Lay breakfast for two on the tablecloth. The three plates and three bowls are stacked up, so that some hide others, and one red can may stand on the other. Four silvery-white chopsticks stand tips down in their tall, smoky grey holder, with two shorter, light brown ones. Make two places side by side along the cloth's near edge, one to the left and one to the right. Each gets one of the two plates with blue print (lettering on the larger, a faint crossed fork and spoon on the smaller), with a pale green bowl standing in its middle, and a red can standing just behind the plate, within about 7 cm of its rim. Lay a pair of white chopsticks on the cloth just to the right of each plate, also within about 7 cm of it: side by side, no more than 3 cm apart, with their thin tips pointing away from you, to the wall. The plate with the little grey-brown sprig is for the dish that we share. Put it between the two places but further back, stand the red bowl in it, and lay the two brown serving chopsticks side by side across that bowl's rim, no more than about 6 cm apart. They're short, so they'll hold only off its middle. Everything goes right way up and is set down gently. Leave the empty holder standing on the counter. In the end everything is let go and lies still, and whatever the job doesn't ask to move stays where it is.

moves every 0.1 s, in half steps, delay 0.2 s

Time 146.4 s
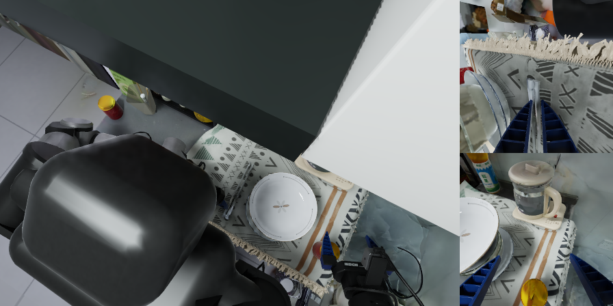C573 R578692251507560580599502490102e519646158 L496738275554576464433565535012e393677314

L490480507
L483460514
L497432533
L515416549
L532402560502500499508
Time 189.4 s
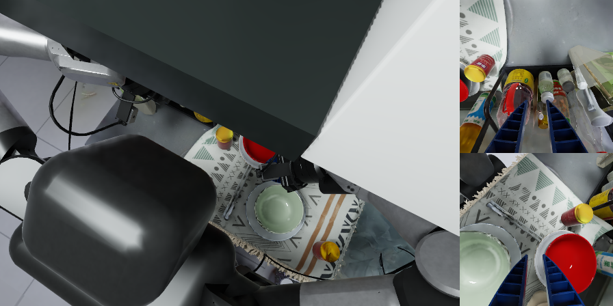C573 R526697298452587513485477596021e570593236 L450683350510598519413500550027e379600332

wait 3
R510502493501498497500e500498496
R533506473503488489500e500492479
R561510449506476478500e502486458
R578512426510466472500e503484439
R584514411512458471500e504488423
R577516404510454472500e502496415
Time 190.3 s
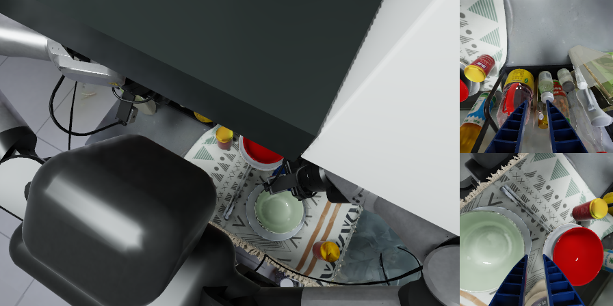C573 R538699288464593510465476591021e570591228 L450683350510598519413500550027e379600332

R563518407509450475500e501506413
R542518418511450478500e500514416
R524518435511454483500e498522424
R507518451509458488500e498526437
R499514469507468492500e498524454
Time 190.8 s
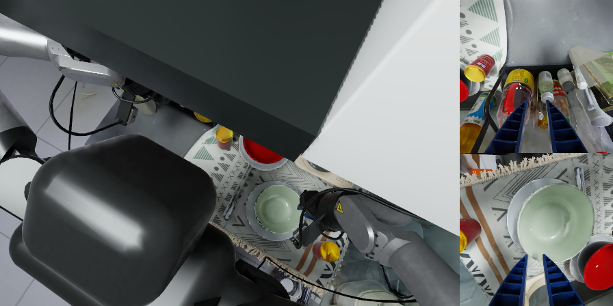C573 R554704266482598507424482563021e570592209 L450683350510598519413500550027e379600332

R495508482504482495500e498516471
R494504494502492499500e498506488
hold
hold
hold
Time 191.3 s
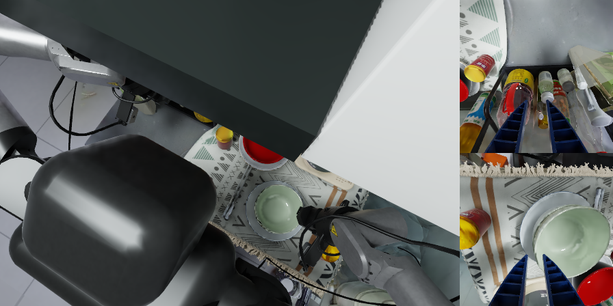C573 R553706262485599508415483549021e570596202 L450683350510598519413500550027e379600332

hold
R498512501
R496524500
R498526496
R497526495
R496530497500502500500
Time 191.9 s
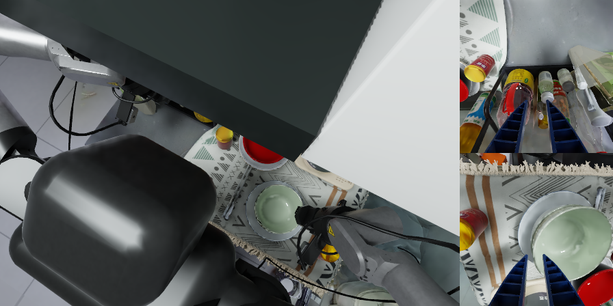C573 R552710262485598509414482549021e570594207 L450683350510598519413500550027e379600332

R495526496
R497518495
R499514498
R500508500500500500478
R500504500500500500478
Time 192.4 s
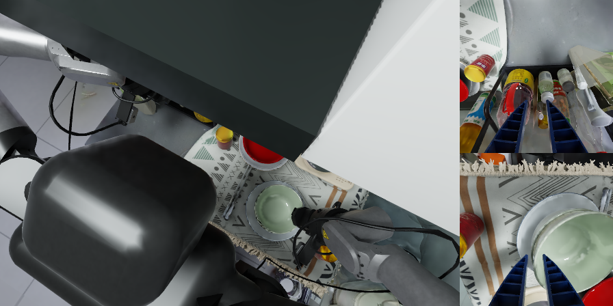C573 R551715262485598509415482549016e571593212 L450683350510598519413500550027e379600332

R501500502502500499490
hold
hold
hold
R499488503
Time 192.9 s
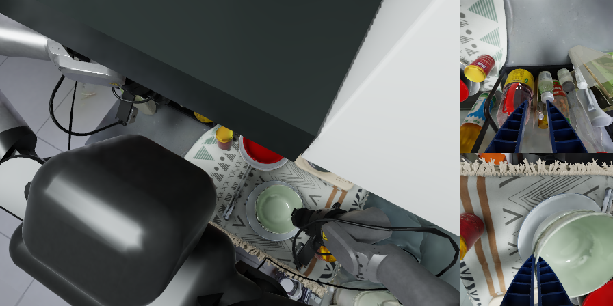C573 R552715262485598509415483549003e571593211 L450683350510598519413500550027e379600332

R499476503
R500452504
R498434505
R511418517
R524410523
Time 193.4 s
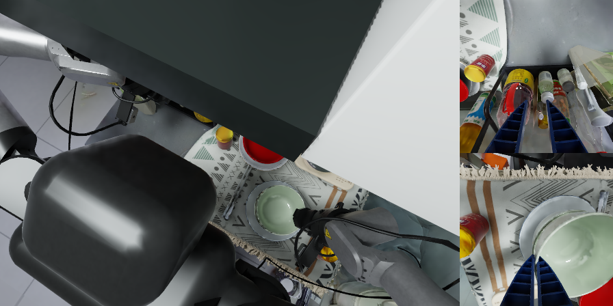C573 R552705260485599507415483550003e570596203 L450683350510598519413500550027e379600332

R552422533
R567438536
R563456528
R547468520
R525484512
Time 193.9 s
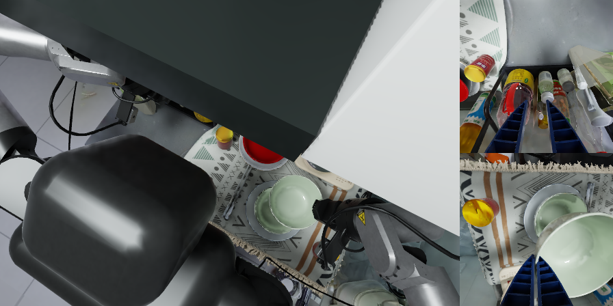C573 R562690266484598509415482549003e569600195 L450683350510598519413500550027e379600332

R512494505
R504498503
R504498503
R502498504
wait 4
R513502500500504500497e501502497
R544512497504516498497e500518487
R578530489505532497497e500542470
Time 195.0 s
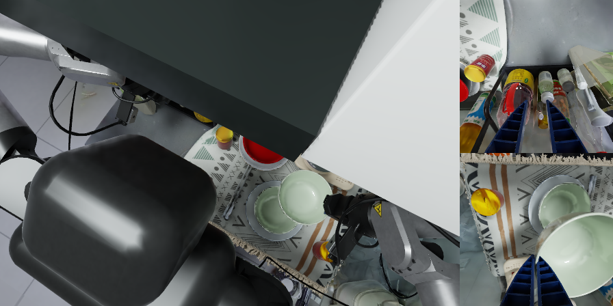C573 R567689267486598510416483551003e569602194 L450683350510598519413500550027e379600332

R600552478505544497497e499566464
R597574470504546500497e501582468
R580596463502544504497e499592478
R555610463498540508497e500596491
R529610473496530509497e499588503
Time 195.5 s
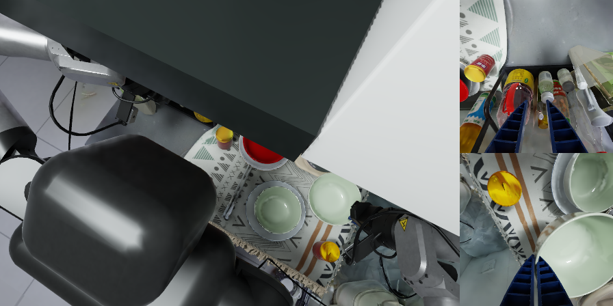C573 R589703261493598517437482575003e569614190 L450683350510598519413500550026e379600332

R509594484495520507497e499570512
R498560492497510506497e499544512
R495524498e501520506
R498506501
hold
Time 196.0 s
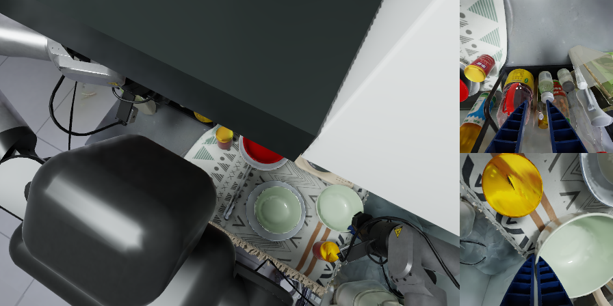C573 R593721257490598515451482585003e569629190 L450683350510598519413500550026e379600332

hold
R496502497
R496502497
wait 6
R499512498498500496497
R497524499499502494497
R494518501
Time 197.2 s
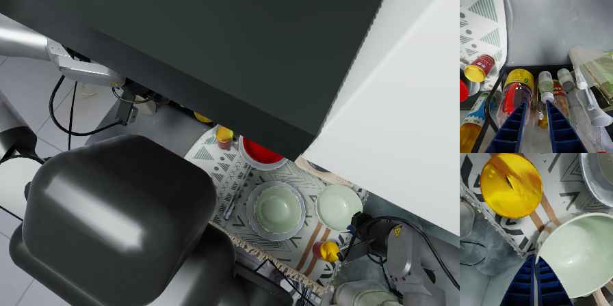C573 R593723256492599514451484585003e569630190 L450683350510598519413500550026e379600332

R496510502
R500510500
R501510502
R504508503
R505504504501500497519
